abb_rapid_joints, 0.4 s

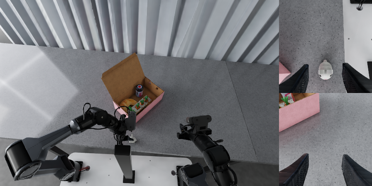R joints 20 33 -41 -8 58 9, 177 -259 173, 74 16 -66, 19 -98 -2, 46. L joints -46 81 -56 -35 51 61, 149 -3 106, 0 -57 -82, -100 2 -1, 47. Camera -100 -31 834, 56 -1 -83, 3 -100 3
T_ROB_R: MoveAbsJ [19.9,32.8,-41.2,-8.2,57.6,9.4], vmax, fine, tool0;
T_ROB_R: g_MoveTo 46.3;
T_ROB_L: MoveAbsJ [-46.2,80.9,-56.5,-34.7,51.2,60.5], vmax, fine, tool0;
T_ROB_L: g_MoveTo 47.4;

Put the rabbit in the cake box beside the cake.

T_ROB_R: MoveAbsJ [16.5,33.4,-41.2,-5.8,56.2,5.3], vmax, fine, tool0;
T_ROB_L: MoveAbsJ [-46.6,84.1,-50.6,-40.1,44.1,67.2], vmax, fine, tool0;
T_ROB_L: g_MoveTo 46.4;
